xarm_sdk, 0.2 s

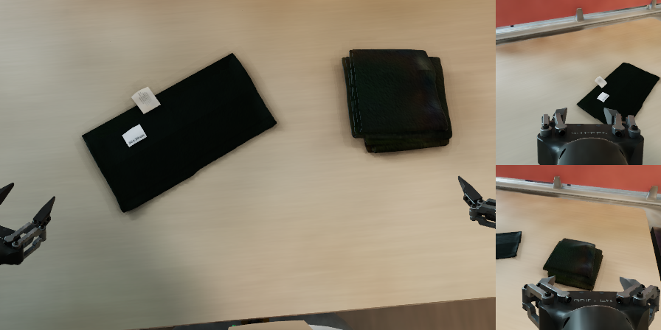R 298 -350 180, 79 19 -58, 24 -97 1, 102. L 314 309 170, 75 -30 -58, -39 -92 -2, 63. Camera 91 17 1017, 27 -2 -96, -9 -100 0
right.set_servo_cartesian([298.0, -349.7, 180.3, 178.5, -54.4, 15.2])
right.set_gripper_position(850)
left.set_servo_cartesian([313.8, 309.0, 170.4, -178.1, -54.3, -24.3])
left.set_gripper_position(524)

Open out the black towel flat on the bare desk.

left.set_servo_cartesian([319.7, 291.2, 159.2, -178.8, -54.5, -27.7])
left.set_gripper_position(183)
